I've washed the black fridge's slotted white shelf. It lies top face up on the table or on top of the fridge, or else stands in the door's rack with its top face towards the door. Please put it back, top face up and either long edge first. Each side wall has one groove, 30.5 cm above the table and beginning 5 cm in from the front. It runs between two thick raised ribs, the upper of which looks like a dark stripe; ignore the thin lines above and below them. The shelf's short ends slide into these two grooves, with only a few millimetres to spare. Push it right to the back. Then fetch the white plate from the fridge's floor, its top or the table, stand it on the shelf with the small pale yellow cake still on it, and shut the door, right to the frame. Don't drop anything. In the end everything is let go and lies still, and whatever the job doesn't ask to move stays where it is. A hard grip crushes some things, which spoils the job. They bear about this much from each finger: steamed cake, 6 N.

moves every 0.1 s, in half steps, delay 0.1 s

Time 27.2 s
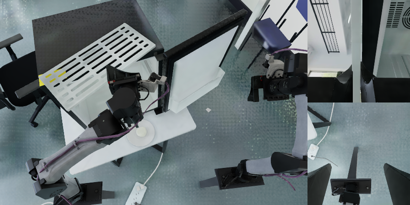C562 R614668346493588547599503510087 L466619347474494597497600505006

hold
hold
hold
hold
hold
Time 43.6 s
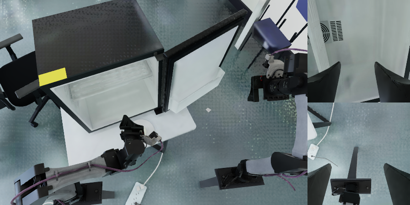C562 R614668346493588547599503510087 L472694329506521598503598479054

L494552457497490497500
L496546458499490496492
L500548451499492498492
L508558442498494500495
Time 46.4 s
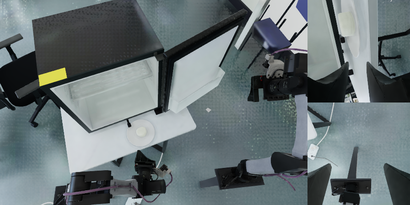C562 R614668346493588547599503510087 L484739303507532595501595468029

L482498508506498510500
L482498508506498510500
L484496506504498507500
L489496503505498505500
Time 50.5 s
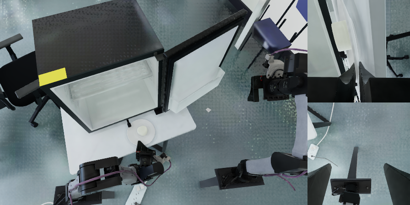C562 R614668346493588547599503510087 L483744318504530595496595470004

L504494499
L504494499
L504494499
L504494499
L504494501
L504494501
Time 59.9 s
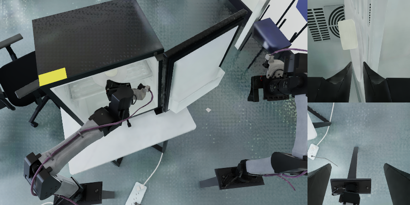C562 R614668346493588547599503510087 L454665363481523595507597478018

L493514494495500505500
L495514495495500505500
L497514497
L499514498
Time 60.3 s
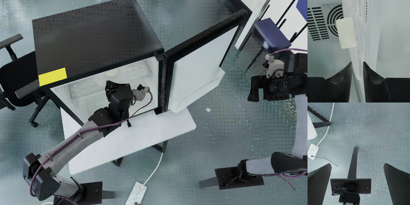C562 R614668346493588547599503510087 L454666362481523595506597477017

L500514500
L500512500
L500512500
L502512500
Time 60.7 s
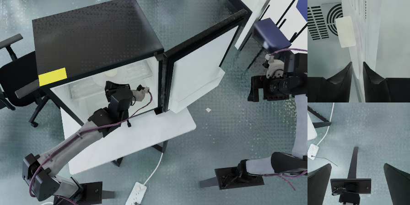C562 R614668346493588547599503510087 L453666362480524595505597477017

L501512502
L501512502
L501512502
L501510502
L501510502
L501510502
L501510502
L501510502
L501510502
L501510502
L501510502
L501510502
R499514514500502508500 L504508491
R497530528500504516500 L507504481
R494546548500506527490 L511498466
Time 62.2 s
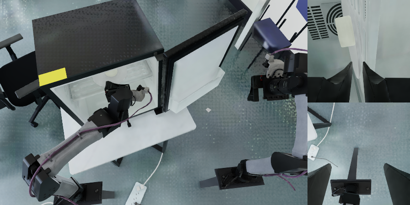C562 R614669348491587549599504510087 L453666361480524595505597477016

R489556559497508536490 L514494454
R487550552497508536494 L519492457
R483542551499508539493 L510482445508500485500
R480532557502508540493 L498476432514496479500
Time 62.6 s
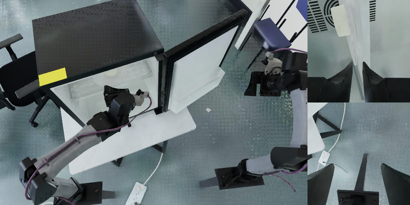C562 R614676357482584551598517506076 L452666355476525594501597475016

R480528557501508539500 L491468430516496475500
R480530555498508541494 L472436431527490467500
R481526559500508541494 L452416426534484461500
R481524559501508539500 L445414424537482460500
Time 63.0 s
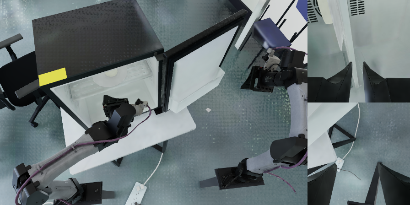C562 R613680369470577556594535503066 L449669344476525594508597477017

R481522561500508543493 L440424427537482460500
R482520564499508545493 L437432429535482459500
R484518556498508543500 L443438438532482461500
R485512560500506543493 L439438439535482459500
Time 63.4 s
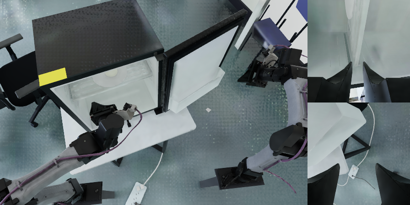C562 R611683379460570559587549501059 L441665335472518594521597488017

R486504566501504546493 L432442440535480459500
R490500557500504541500 L441444448532482463500
R491498560502504544492 L438438452534480461500
R494492566505502545492 L432440450535480459500
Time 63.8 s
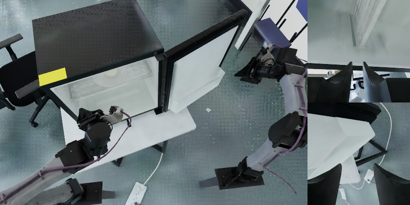C562 R610687389449561560576565498051 L432661328466511593535594501017

R497490555502502540495 L441446456531482465500
R502500548498500543488 L432440460531480465500
R508500551500500543488 L427438463531478466500
R511500548501500539494 L428440466526478469500
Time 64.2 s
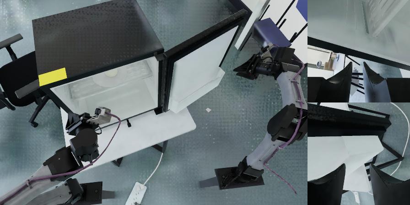C562 R610688399440550563563578499037 L424657323459506591547587516017

R510508550498500541488 L423438462529478468500
R512508559498498543488 L421436460529478466500
R512510559498498541493 L421434460531480465500
R505518561496496542491 L422438458531482465500
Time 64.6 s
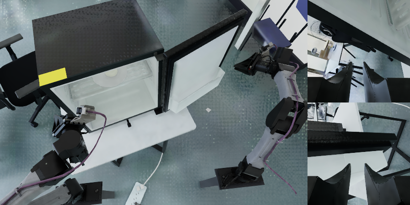C562 R612691409433537564549587501022 L413653319449503586553580529017

R501520564493494544491 L424438456534484463500
R497520563494492542495 L430440458536486464500
R484532558489488543495 L435442463538488462500
R472540555487482542495 L438446466539488460500
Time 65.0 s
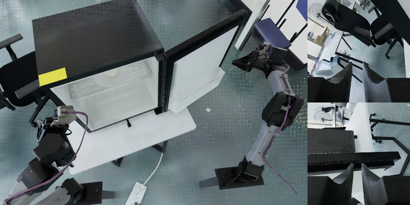C562 R614697423426521564530595504011 L399649313438501578558567546017

R470538546486482540500 L449450473538492464500
R455550532483476537500 L454448476542494463500
R445556521483472537500 L454448478544492464500
R447554516484472533500 L459448482543494467500
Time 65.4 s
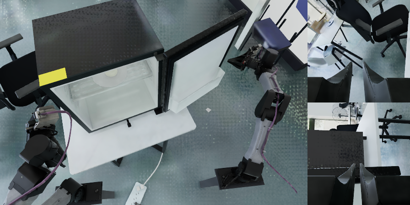C562 R611704431420510559516599506007 L391649311431501572560557556017

R435552506479474528493 L461446484545494468500
R429544503478478521493 L463446485545494468500
R431530504484482517500 L467444485544494472500
R450514502489486512500 L482442489540500479500
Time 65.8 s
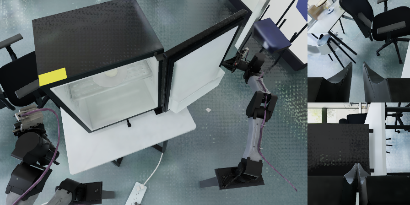C562 R600713433412501548502600501000 L383650309423503564560541569017

R458508502492492508500 L496444491532504485500
R464506503495496505500 L502442492527506490500
R466508506 L500442490524506494500
R468510506 L499442487522506495500
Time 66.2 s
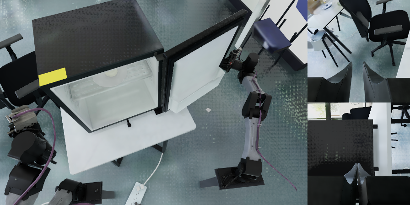C562 R595713433411500545499600498000 L382649310423503564561535571017

R468510506 L499444487522504495500
R471512507 L499452487519504497500
R477512509 L499470489513502497500
R479514509 L500484492
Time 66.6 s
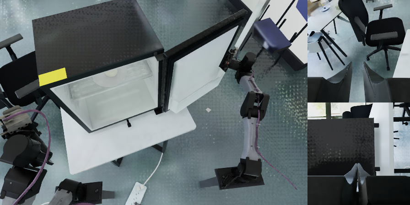C562 R590712434410500544499600498000 L382643309425499566563527573017

R479512511 L499492496
R481514510
R485512509
R490512508
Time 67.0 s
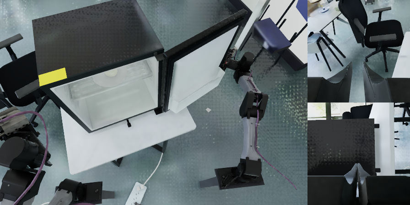C562 R588712434410500544499600498000 L382642309425498566563526573017

R494512507
R494514507
R494512507
R495512505
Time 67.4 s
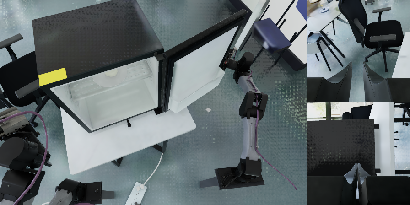C562 R588713434410500544499600498000 L382642308425498566563526573017

R495508503
hold
hold
hold
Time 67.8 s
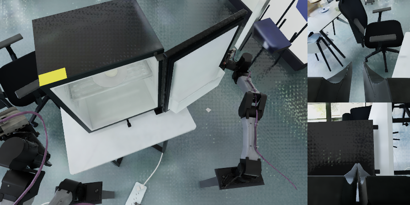C562 R587714435411500545499600497000 L382642308425498566563526573017

hold
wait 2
R496500491
R494500484
R498504467490500498500
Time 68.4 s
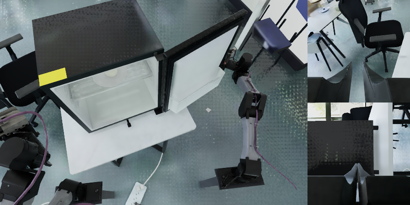C562 R587717434411500545499600498000 L382642308425498566563526573017

R505484454486498497500
R517452447490498491500
R530434446495496488500
R536436431499490487500
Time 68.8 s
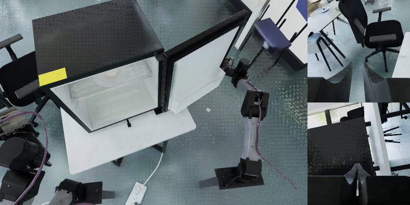C562 R589723428412511546499597476000 L382642308425498566563526573017

R543446420501488488500
R547458411501486488500
R548460407505486489500
R537456427517486490500
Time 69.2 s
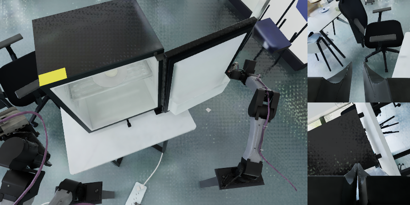C562 R594723418412522541504591459000 L382642308425498566563526573017

R534454428521486491500
R536454422515486491500
R539452425515488491500
R538450429523488489500
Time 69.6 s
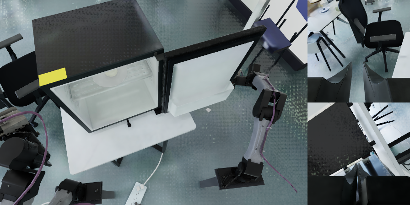C562 R600725404410529533508586449000 L382642308425498566563526573017

R538448429524488487500
R541446428522490487500
R540452423522490487500
R535458418520490486500
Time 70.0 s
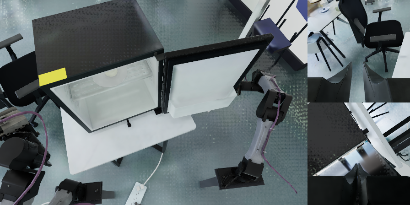C562 R604723393409533527514583446000 L382642308425498566563526573017

R530466413513490489500
R525470409511488488500
R521470406511488490500
R519470408511488490500
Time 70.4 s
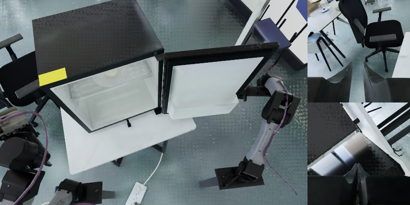C562 R608721379410537522520581445000 L382642308425498566563526573017

R513468406511488490500
R507468405511488490500
R503468404509488490500
R497468403508488492500
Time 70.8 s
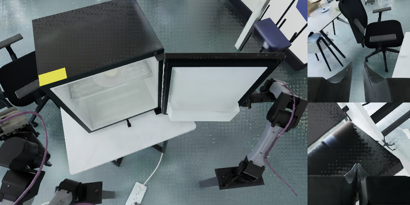C562 R609720365410541515527580446000 L382642308425498566563526573017

R494468402508488492500
R491468403506488491500
R484468405506488491500
R480468404508488494500
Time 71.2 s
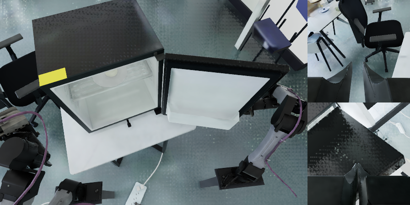C562 R608718351411544509534578448000 L382642308425498566563526573017

R476470405508490494500
R472472406508490494500
R467472407508488494500
R466476413507488496500
